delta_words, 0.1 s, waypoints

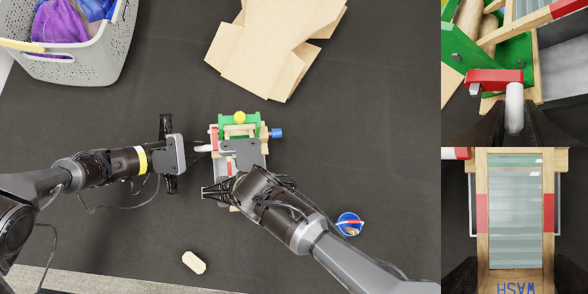R 47 728 198, -2 96 29, 100 0 5, 59. L -46 766 295, 79 50 36, 7 50 -86, 14. Camera 854, 0 93 36, 100 0 0

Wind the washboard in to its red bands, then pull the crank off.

R left 1 away 1 tipaway 0 close 11 L left 1 up 21 away 1 tipright 1 close 10
